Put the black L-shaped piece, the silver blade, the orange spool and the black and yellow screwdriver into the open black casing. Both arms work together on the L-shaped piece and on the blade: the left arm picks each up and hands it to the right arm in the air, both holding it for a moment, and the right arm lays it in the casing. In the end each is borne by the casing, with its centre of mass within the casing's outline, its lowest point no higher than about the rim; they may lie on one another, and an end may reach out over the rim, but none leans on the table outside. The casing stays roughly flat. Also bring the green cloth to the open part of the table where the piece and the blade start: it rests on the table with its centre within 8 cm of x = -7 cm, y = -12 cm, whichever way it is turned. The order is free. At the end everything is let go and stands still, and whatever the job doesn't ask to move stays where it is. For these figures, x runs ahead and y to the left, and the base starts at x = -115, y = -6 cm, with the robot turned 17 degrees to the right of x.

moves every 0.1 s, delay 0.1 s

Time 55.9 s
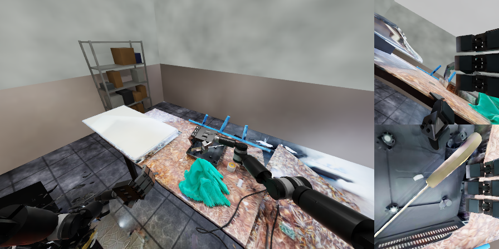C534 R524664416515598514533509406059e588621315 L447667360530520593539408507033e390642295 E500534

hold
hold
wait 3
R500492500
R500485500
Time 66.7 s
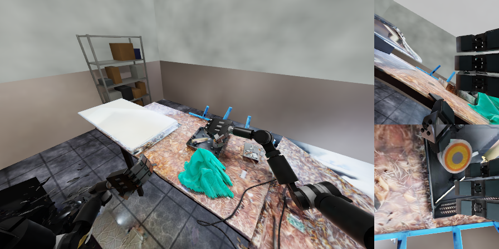C534 R551641413546587517519509402037e613629315 L447645361528519594539408507033e397647282 E500534

Re500502501 Le501503498
Re500503501 Le502504498
Re500503502 Le502505498
Re501504502 Le501507498
Re500503501 Le501504498
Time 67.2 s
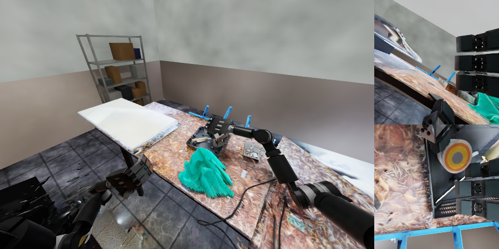C533 R551639412545588517519509402037e614628315 L448644361528519594539408507033e398647281 E500534

Re500501500 Le501502499
Re501501500 Le501502499
Re501501500 Le501502499
Re500501500 Le501502499
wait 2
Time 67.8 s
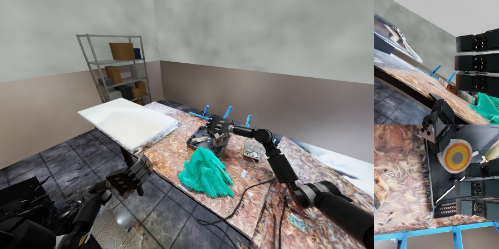C533 R552639412546587517519509402037e614628315 L448643361528519594539408507033e398646282 E500534

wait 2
R500500500501500500521 L501503499500503500500
R500500500501500500521 L501506499500506500500
R500501499500500500506 L503509499500510499500
L505511499500513499500
R501492500 L504509501500511500500
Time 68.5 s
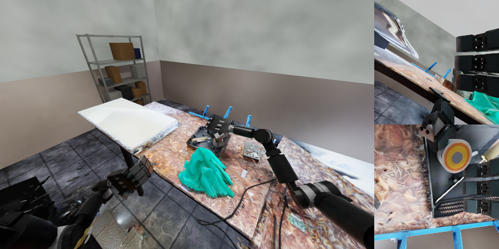C533 R552639412545587517519509402057e614627315 L449647360540519590539408503033e395643290 E500534

R501484500 L503506502500508500500e487484529
R500470500 L502503501500504500500e490491515
R500459501
R501456501
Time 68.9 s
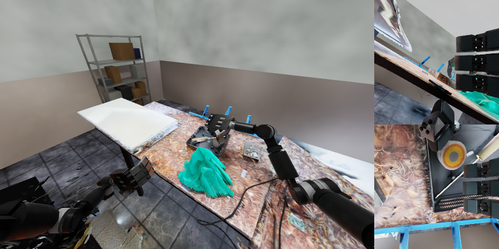C533 R552628412546587516519509402057e613623319 L450648361546519587539408500033e391639298 E500534

R501458501
R500470500
R500481500
R500491500
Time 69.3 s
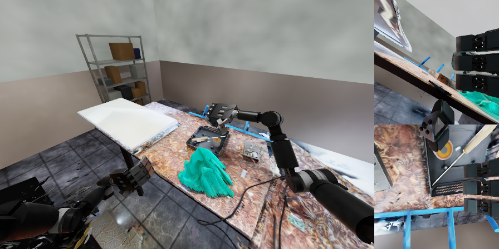C533 R552614412545587517519510402057e611617324 L450648361546519587539408500033e391639298 E500534

R500498500e494500500 Le494499500
Re494501499 Le494499500
hold
hold
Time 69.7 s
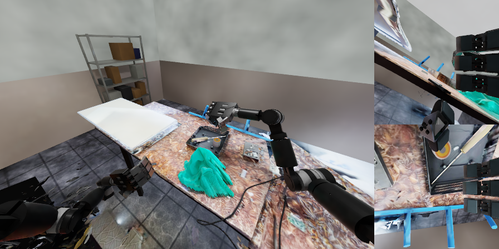C533 R552613412545587518519510402057e609617325 L450649360546520586539408500033e390639298 E500534

hold
hold
hold
hold
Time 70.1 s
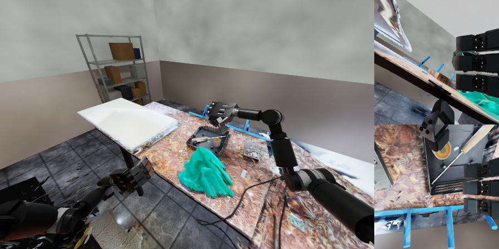C533 R552613412545587518519510402057e609617325 L450648360546520586539408500033e390639298 E500534

hold
L502499503
L503499506
L504499507
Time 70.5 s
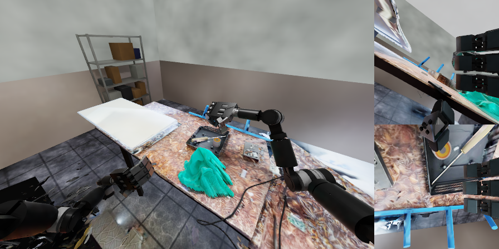C533 R552613412545587518519510402057e609617325 L451648362546519587539408500033e390638299 E500534

L505499507
L503499504
hold
hold
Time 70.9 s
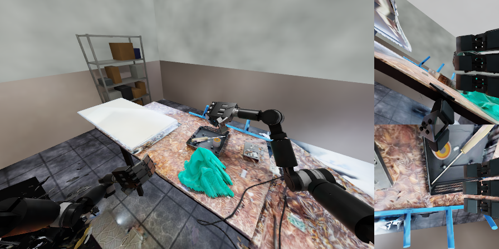C533 R552613412545587518519510402057e609617325 L452648363547520586539408500033e390636302 E500534

hold
L500501501500500500474
L500500500500500500474
L500500500500500500505
hold
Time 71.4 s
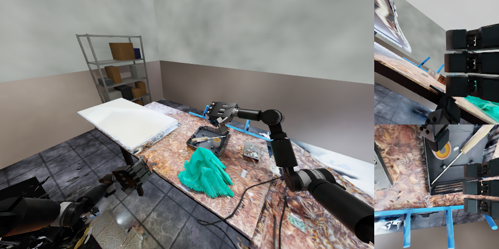C533 R552613412545587518519510402057e609617325 L452647364546519587539408499000e390636302 E500534

L500501500500500500505
L500501500500500500505
L500500500500500500505
L500500500500500500505
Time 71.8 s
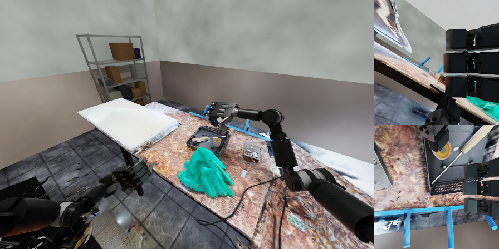C533 R552613412545587518519510402057e609617325 L452648364546519587539408500001e390636302 E500534

L500501500500500500505
L500501500500500500505
L500500500500500500505
L500500500500500500505
L500500500500500500505
L500500500500500500530
L500501500500500500530
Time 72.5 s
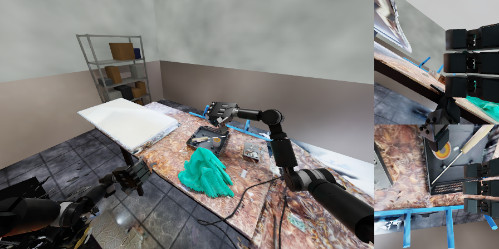C533 R552613412545587518519510402057e609617325 L452648364546519587539408500021e390636302 E500534

L500501500500500500510
hold
hold
hold
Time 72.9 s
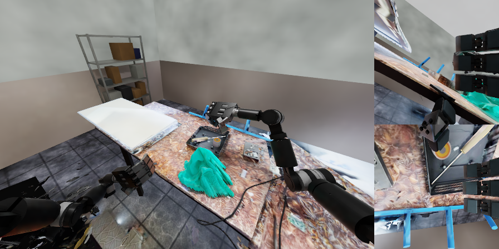C533 R552613412545587518519510402057e609617325 L452647363546519587539408499031e391636302 E500534

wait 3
L502500500
L504501501
L505502501
L505501502
L504500502
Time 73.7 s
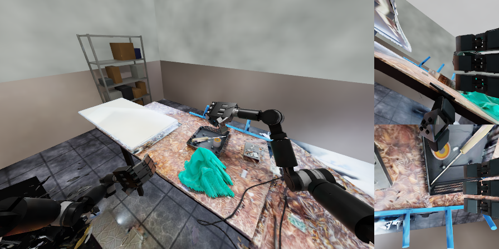C533 R551613412545587518519510402057e609617325 L453648363547520586539408500030e391636302 E500534

L502500501
hold
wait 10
L498500499500500500515
L494499496500500500515
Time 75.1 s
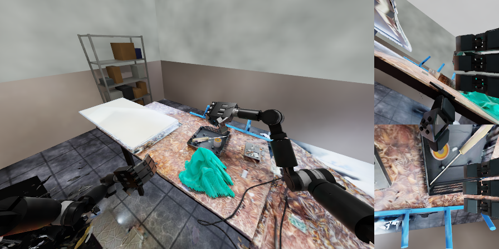C533 R552613412545587518519510402057e609617325 L453648363547520586539408500041e391636302 E500534

L491500498499500502505
L490502502498500504500
L487502509496500508500
L485503515494501511500
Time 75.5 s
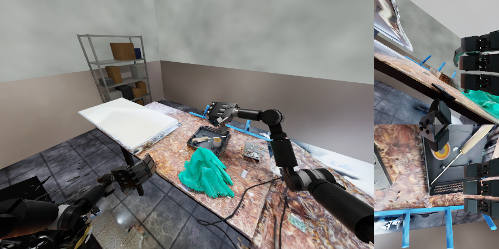C533 R552613412545587518519510402057e609617325 L449648364546526585545411503046e388637300 E500534

L486504515495500510500
L489504512495500508500e485494506
L494505507497500505500e489495506
L498506503
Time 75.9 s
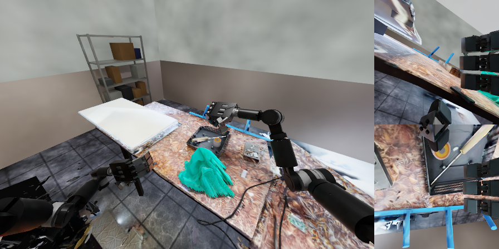C533 R552613412545587518519510402057e609617325 L444650369541537583555417509046e383635302 E500534

L501507500
L501507500
L499504499
L498502497
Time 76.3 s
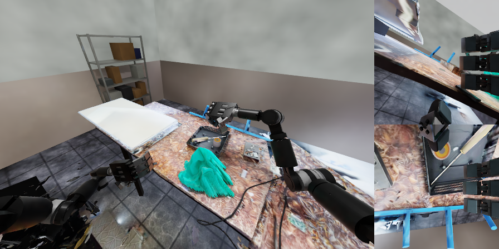C533 R552613412545587518519510402057e609617325 L444651370541536584555417509046e382635303 E500534

L498500497
L498501496
L499501497
hold
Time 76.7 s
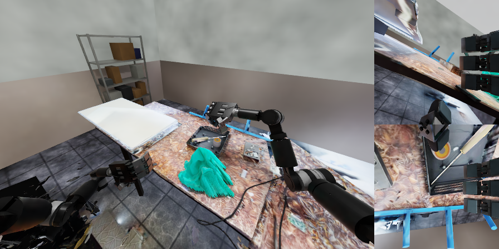C533 R552613412545587518519510402057e609617325 L443651368542536583555417508046e382635302 E500534

hold
hold
L500501499
L499501498
L499498498
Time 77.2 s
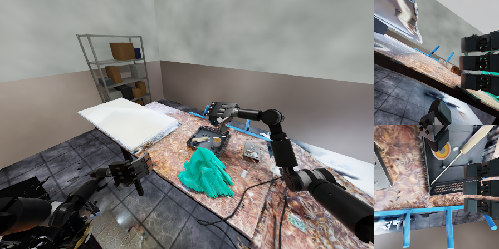C533 R552613412545587518519510402057e609617325 L443652368542536583555417508046e382636301 E500534

L500494499
L502493498501500499500
L505493497502500497500
L511495492504500494500
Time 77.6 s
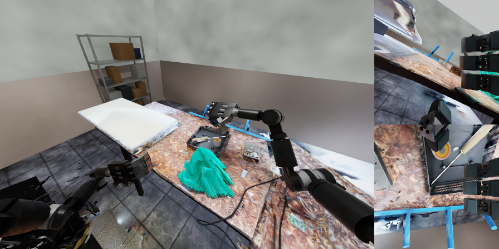C533 R552613412545587518519510402057e609617325 L443650367542536583554417508046e382637299 E500534

L515496488505500491500
L517497486505500490500
L517497487505500491500
L513498490504500493500
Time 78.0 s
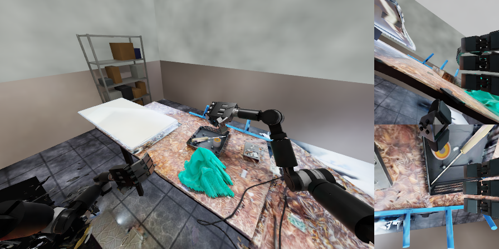C533 R552613412545587518519510402057e609617325 L450648362545523586543410501046e386638298 E500534

L508499494503500495500
L504499497e498500500
L502499499e496500500
hold
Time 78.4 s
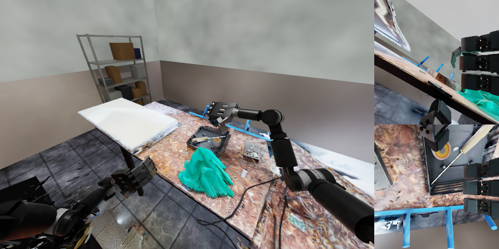C533 R552613412545587518519510402057e609617325 L452648360547519586539408500046e388639297 E500534

hold
hold
L502500502500500500486
L504500504500500500486
L505501504
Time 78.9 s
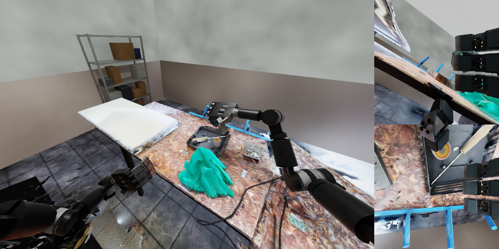C533 R552613412545587518519510402057e609617325 L453648361546519587539408499032e388638298 E500534

L505501504
L503500502
L501500501
hold
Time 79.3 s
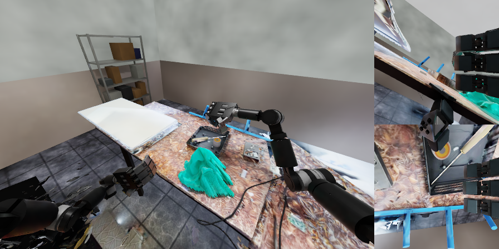C533 R552613412545587518519510402057e609617325 L454648362546519587539408500031e389637299 E500534

hold
L502500499
L503500497
L502500498
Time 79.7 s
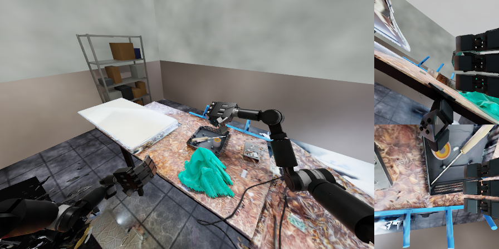C533 R552613412545587518519510402057e609617325 L454648361547519586539408499031e389638299 E500534

hold
hold
hold
L500500500500500500476
L500500500500500500476
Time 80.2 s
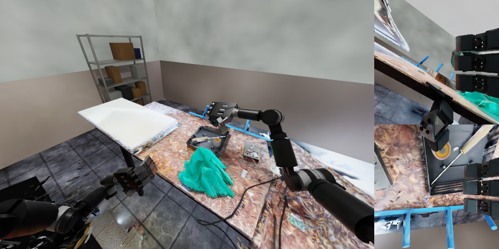C533 R552613412545587518519510402057e609617325 L455648361547519586539408499000e389638298 E500534

L500500500500500500505
hold
L500501500500500500505
L500501500500500500505
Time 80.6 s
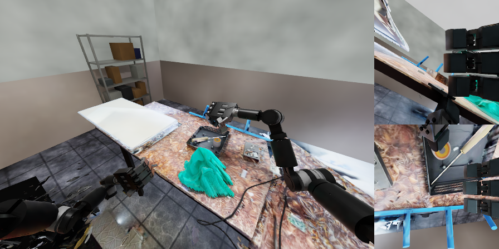C533 R552613412545587518519510402057e609617325 L455648361547519586539408499001e389638298 E500534

L500500500500500500505
L500500500500500500505
L500501500500500500505
L500501500500500500505
L501500500500500500505
L501496500500500500505
L500493500500500500505
L500491500500500500505
L500491500500500500505
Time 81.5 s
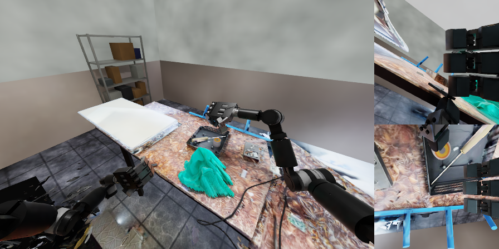C533 R552613412545587518519510402057e609617325 L455645361547519586539408499001e389639297 E500534

L501489502500500500505
L502488503500500500505
L503486504501500500505
L504485505500500500505
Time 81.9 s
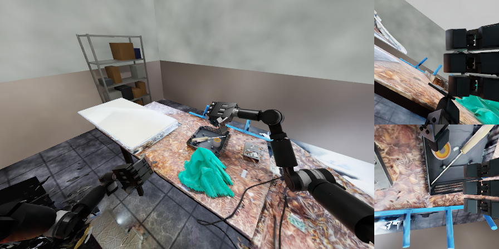C533 R552613412545587518519510402057e609617325 L455640362547519586539408499001e389640295 E500534

L504486505500500500505
L504488505500499499505
L502494503500500500505
L501498501500500500505
